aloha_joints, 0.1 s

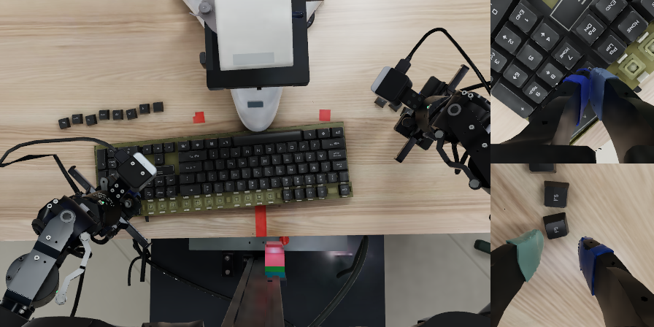R joints 28 50 -56 71 30 23 -34, 288 -252 35, 24 2 -97, 80 -57 18, 26. L joints 19 -50 17 102 -25 -17 44, 154 211 40, 19 -19 -96, -71 -70 -1, 0. Camera 147 -7 853, 7 4 -100, -1 -100 -4
[0.333, -0.870, 0.303, 1.780, -0.444, -0.299, 0.760, 0.00, 0.486, 0.870, -0.981, 1.246, 0.517, 0.404, -0.595, 0.26]

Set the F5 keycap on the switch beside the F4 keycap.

[0.333, -0.870, 0.303, 1.780, -0.444, -0.299, 0.760, 0.00, 0.489, 0.867, -0.984, 1.243, 0.514, 0.409, -0.594, 0.26]
